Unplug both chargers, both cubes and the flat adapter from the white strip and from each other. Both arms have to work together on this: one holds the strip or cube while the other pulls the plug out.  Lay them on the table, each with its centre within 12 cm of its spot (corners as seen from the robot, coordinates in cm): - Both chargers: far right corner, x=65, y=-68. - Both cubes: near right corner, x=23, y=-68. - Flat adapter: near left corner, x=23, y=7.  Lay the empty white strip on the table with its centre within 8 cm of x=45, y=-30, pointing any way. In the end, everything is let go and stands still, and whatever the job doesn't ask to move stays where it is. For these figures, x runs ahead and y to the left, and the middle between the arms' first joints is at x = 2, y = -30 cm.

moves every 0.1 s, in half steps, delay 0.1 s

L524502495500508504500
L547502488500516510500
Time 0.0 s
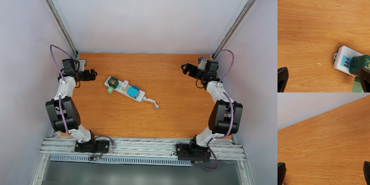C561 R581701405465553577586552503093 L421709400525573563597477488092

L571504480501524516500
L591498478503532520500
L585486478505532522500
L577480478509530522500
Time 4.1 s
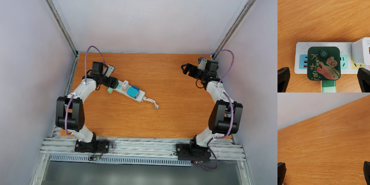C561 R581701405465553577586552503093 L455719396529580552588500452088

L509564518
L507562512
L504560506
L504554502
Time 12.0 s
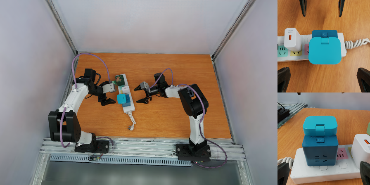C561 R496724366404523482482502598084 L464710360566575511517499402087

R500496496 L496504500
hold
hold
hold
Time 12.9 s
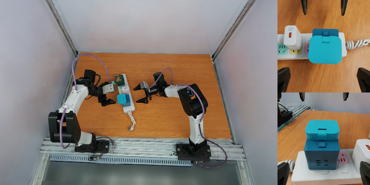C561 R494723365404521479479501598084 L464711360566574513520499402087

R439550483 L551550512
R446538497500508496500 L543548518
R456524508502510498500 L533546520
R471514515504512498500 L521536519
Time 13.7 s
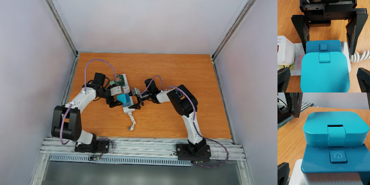C561 R482732359405521476476503597084 L474720361568573512519498402087

R473502517504508500500 L512532505498500508500
R473498517504508500500 L512530507500500508500
R473500517504508500500 L510532507500500508500
R479498519504508500500 L508528506500500506500
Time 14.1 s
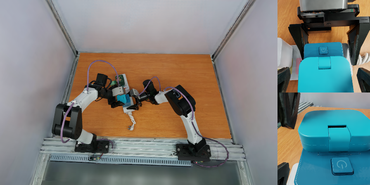C561 R479734358405521476476503597084 L476722362568573512519498402087

R485496521504508500500 L504524506498500506500
R489494521504510500500 L502518504498500506500
R491494522504510500500 L502516502498500506500
R491494522504508500500 L502516502500500506500
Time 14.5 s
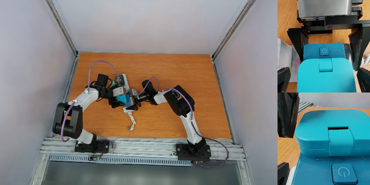C561 R478734358405521476476504597084 L476723362567573512519498402087

R491494520504508500500 L502516502500500506500
R493494518504508500500 L502514502
R495496512504506500500 L500512500
R498498506 L498506500
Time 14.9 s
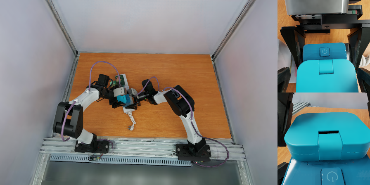C561 R477734360405522479479503598084 L477725362566574512519499402087

hold
hold
hold
hold
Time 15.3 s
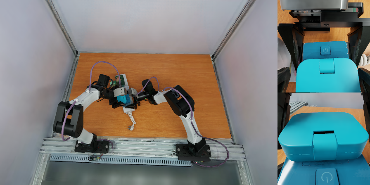C561 R477734361404522480480502598084 L476725362565575512519499402087

R500498498500498500484 L502500496500494500483
R500498498500498500484 L502500492500488500483
R500498498500498500465 L502498492500490500465
R500500498500498500475 L500486500504492498476
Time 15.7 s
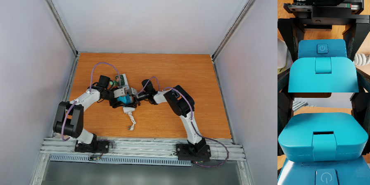C561 R477734361405522480480502598066 L476727361564576512522497402067

R502500500500500500482 L502482502504496498484
R502500502500500500482 L502482504504496496484
R502500502500500500482 L502480504504496496484
R506518498494502494490 L508464508508498492490
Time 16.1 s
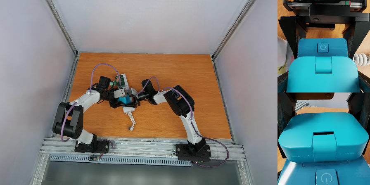C561 R477733360405522480479502598062 L476728361564576513523498403064

R510536496489506489490 L513448513511500489490
R516554495483508483490 L521428521515502483490
R520572493479510475490 L527410529521506477490
R522572493479510477490 L534390536527508473490
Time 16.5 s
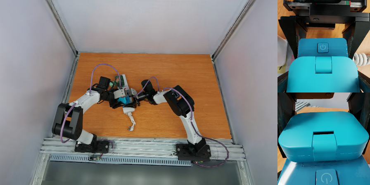C561 R476733359405522478478502598062 L476728360563577513524497403064

R520570493479510477490 L540372544532510468490
R520568495479510477490 L547352550538512462490
R520568495481512477490 L547354552540512462490
R520570495481512477490 L549356552542512462490
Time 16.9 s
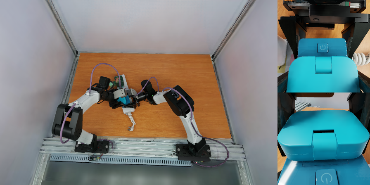C561 R476733359405522478478503597062 L476726360563577513524496403064

R520570495481512477490 L549354554544514462490
R522570497481512477490 L501420526525506473486
R522570497481512477490 L462466508511498479489
R522570497481512477490 L450482502509496484489
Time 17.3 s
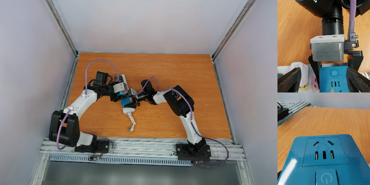C561 R476733359405522478478503597062 L480710366574564523523509403059

R520568495481512479490 L437500491507492488489
R520566495483510479490 L441514485506496490490
R520564495483510479490 L431524481504494490490
R520560497483510481490 L425528482502492492490
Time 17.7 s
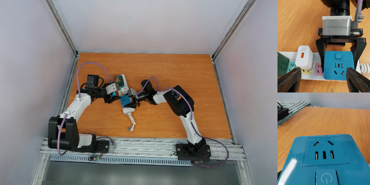C561 R476733359405522478478503597062 L469711365574561530533507406059

R518558497483510481490 L425528480502494492490
R518554497485510483490 L429528475502496494490
R516550497485508485490 L431530471500496492490
R514546499487508485490 L430532467500496492490
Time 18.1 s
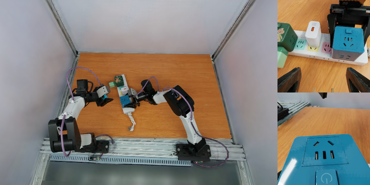C561 R476733359405522478478503597062 L455717364570560537543506410059

R514542499489508487490 L432536465498496492490
R512536499489508489490 L432538467496496490490
R512532501492506490490 L434540467496496490490
R510526502494506492490 L436540465496496490490
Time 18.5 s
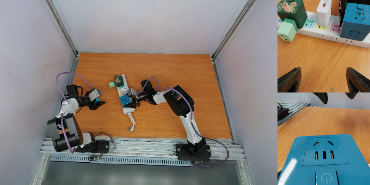C561 R476733359405522478478503597062 L441723361567561543551504414059

R508522504496506494490 L438542465498496490490
R506516504496504494490 L442544467497496488490
R506512504498504496490 L450542470499498488490
R506510506 L463544478502502490490
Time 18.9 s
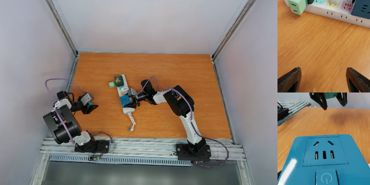C561 R476733359405522478478503597062 L429731358563563546559500419059

R504508506500504498490 L475540483506506490490
R504506506 L482536491508506492490
R504506508 L484528497510504494490
R504506508 L488514503512504495490
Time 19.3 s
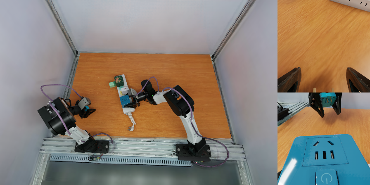C561 R476733359405522478478503597062 L423739354564562544559496420059

R504504508 L490510504512504495490
R504504508502504500490 L494510502510504494490
R504502508 L494512502508504494490
R502502506 L494510502508502494490
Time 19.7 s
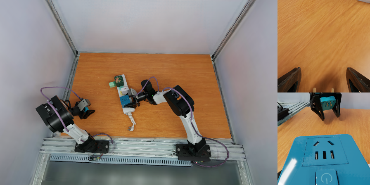C561 R476733359405522478478503597062 L422742354564562545559498419059

R502500506 L492510504508502494490
R502500506 L492510504508502494490
R500500506 L492510504508502494490
R500500506 L494502504508502496490
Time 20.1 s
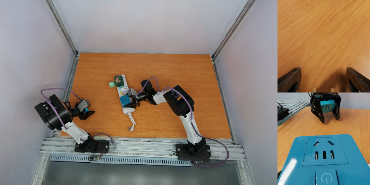C561 R476733359405522478478503597062 L421745354565562545559497419059

R500500506 L494496506508502496490
R502500504 L496496506508502496490
R500498504 L496496504506502496490
L496494504506502496490
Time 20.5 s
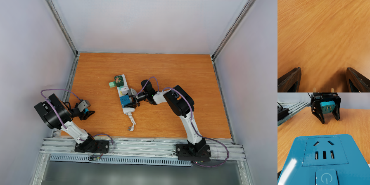C561 R476733359405522478478503597062 L421746354565561545559498419059

L498494504506502494490
L498494504504502494490
L500494502
L502494500
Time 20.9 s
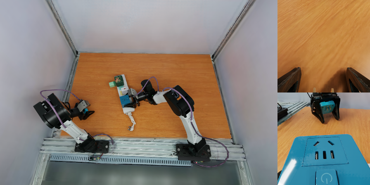C561 R476733360405522479479503598062 L420746354565560546558499418059

L504494498
L504496500
L502496500
hold
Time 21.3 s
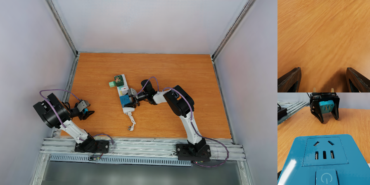C561 R476734360405522479479502598062 L420745354567559546557499418059

hold
hold
hold
L504500506508496494490
L508500510513492485490
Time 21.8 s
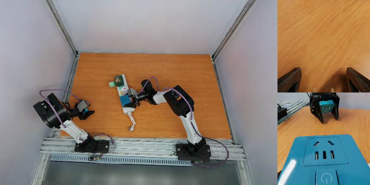C561 R476734360405522479479502598062 L420745354567558546558498418059

L510500509515492483490
L514502509517490479490
L520500509519490477490
L520500507517490479490
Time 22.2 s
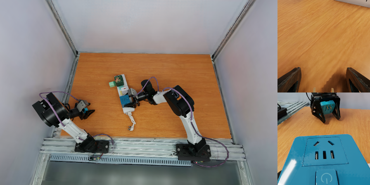C561 R476734360405522479479502598062 L421744356569550552560499420059

L514500505513494485505
L508500504508496492500
L506500500504496496500
L506502498
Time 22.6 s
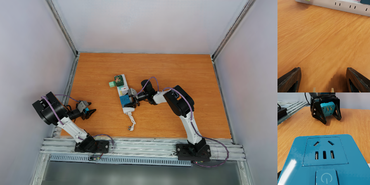C561 R476734360405522479479502598062 L422744357571542556562499422059

L506502496
L506502496498498498527
L502500498500498498527
L500500500500500500520
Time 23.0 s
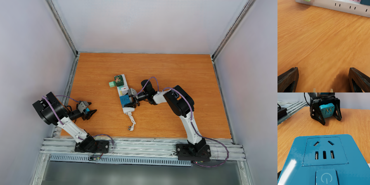C561 R476734360405522479479502598062 L423744357571541557563499422075

hold
hold
hold
hold
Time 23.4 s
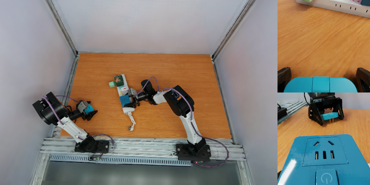C561 R476734360405522479479502598062 L423744357571540558563499423085

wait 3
L498478494496504502500
L494456492494506502500
L510424498486516505491
L522402507483524511491
L555424513477528511476
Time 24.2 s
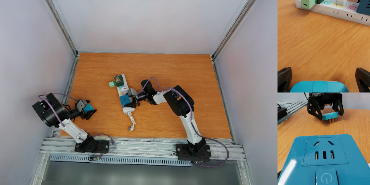C561 R476734360405522479479502598062 L423738357572541556562497421080

L581456514472528509482
L591490514466522506488
L557504513472512505500
L549504524478508509481
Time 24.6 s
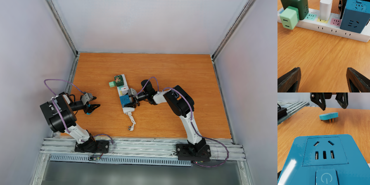C561 R476734360405522479479502598062 L436729360579547539548492412059

L550500534483508511482
L564496543485514515488
L550494542491510514500
L544492548493508514481
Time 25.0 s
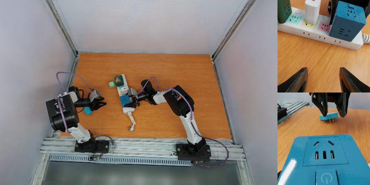C561 R476734360405522479479502598062 L447729361582551526540482410041

L548494550491508514482
L565490557491512514488
L552496547493510512500
L550504544489508513484
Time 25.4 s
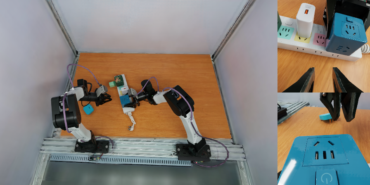C561 R476734360405522479479502598062 L457727365582555517533479408023

L552508543487508513485
L567504551489512515491
L556504539491510512500
L540520530493504510494
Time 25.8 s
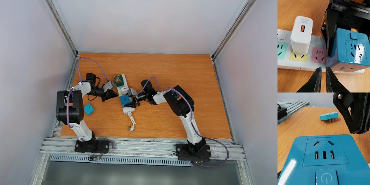C561 R476734360405522479479502598062 L467727370582557508527474407006

L525534525493500510494
L525544527494500510500
L528540531500502510500
L520524533506502508500
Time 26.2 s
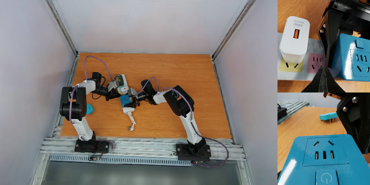C561 R476734360405522479479502598062 L471732370581559501526467409000

L514518535510500507500
L508516536512498507500
L510520532510500507500
L509524528510500507500
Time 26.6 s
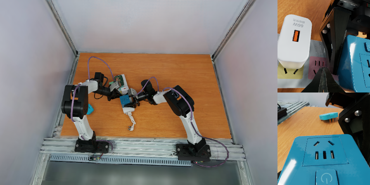C561 R476734360405522479479502598062 L473734372580559501525467409000

L509528524508500508500
L509526524508500506500
L509526520506500506500
L507522516506500506500
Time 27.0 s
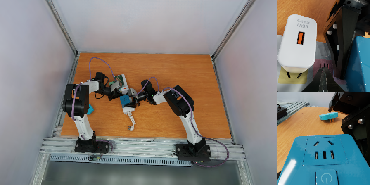C561 R476734360405522479479502598062 L474736373580560502525469409000

L505518514506500506500
L505514512506500508500
L504514510504500508500
L502514508504500508500
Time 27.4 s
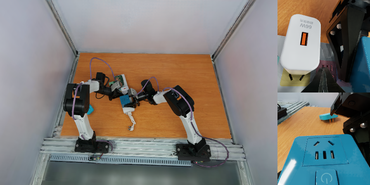C561 R476734360405522479479502598062 L475737374580559503526469408000

L502514508504500506500
L500514508502500506500
L500512506
L500508502
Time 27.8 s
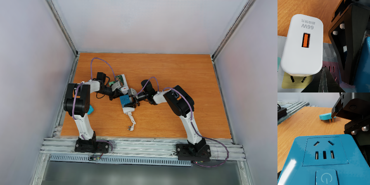C561 R476734360405522479479502598062 L475738375579561503526471408000

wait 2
L494512496498500506500
R500502498 L488522493494498510500
R498502498 L477542481489498521500
L469562472485496529500
R498502498 L464572468482496533500
R496502498 L458582462478494537500
R494486498506498506490 L458582462478494537500
R492470498510496509490 L458580462480494537500
R490456500515494513490 L458582462480494537500
R488444501519492517490 L458582462480494537500
R486436501521490521490 L458582462480494537500
R486432501523490521490 L458580462480494537500
R484426501523490523490 L458580462480496537500
R484420503525488525490 L458582462480496537500
R482414503527488527490 L458582462480496537500
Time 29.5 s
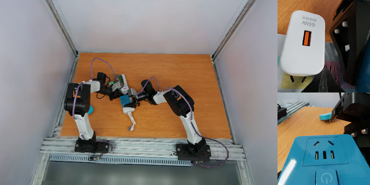C561 R476733360405522479479502598062 L475739375579561503527471408000

R482408503529488529490 L458580462480496537500
R480402503532486530490 L458580462480496537500
R480402503532486530490 L458582462480496537500
R480402503532486530490 L458580462480496537500
R480402503532486530490 L458582462480496537500
R480402503532486530490 L458580462480496537500
R480402503532486530490 L458582462480496537500
R480402503532486530490 L458580462480496537500
R482404503532486530490 L458582462480496537500
R482406503531486528490 L458580462480496537500
R482408503531488528490 L458580462480496537500
R482426507527492523490 L458582462480496537500
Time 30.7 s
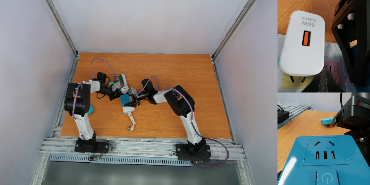C561 R475726360404516477476495597061 L475739375579562503527471408000

R492494502510502506490 L458580462480496535500
R496568494489504489490 L460580462480496535500
R502602492475506479490 L460580462480496535500
R504604498473508477490 L460580462480496537500
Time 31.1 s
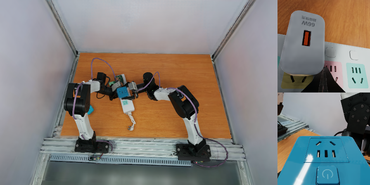C561 R473708361404505474474471592061 L475739375579562504527471408000

R508598500473508477490 L460580460478496537500
R506572502479508483490 L460580460478496535500
R506566500477508481490 L460580460478496535500
R506566500477508481490 L460580462480496535500
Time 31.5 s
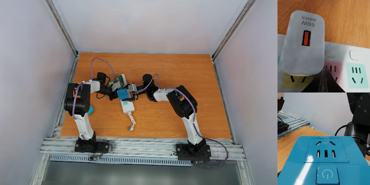C561 R473712361404506474473472592061 L475739375579562504527471408000

R506564502477508481490 L460580462480496535500
R504562502475506481490 L460580462480496535500
R504560500475506481490 L460580460478496535500
R526550507473512473490 L466564466481496531500
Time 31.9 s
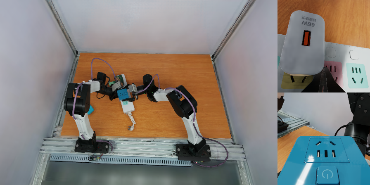C561 R473712361404506474474471592061 L475739375579562504527471408000

R549542512468518464490 L473548471485496525500
R577534514464524454490 L481522481491498516500
R593520513461528446490 L491498488494498508500
R585480514478522461490 L496486492496500504500
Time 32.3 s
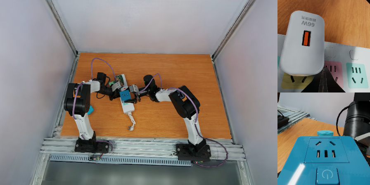C561 R479721361404519480477489597061 L475739375579562504527471408000

R584438508495518472490 L493472488498490504514
R586430498499514476490 L491460486500480504507
R580444490499512478490 L491454484502476502505
R585458486497512476490 L489454489506472502500
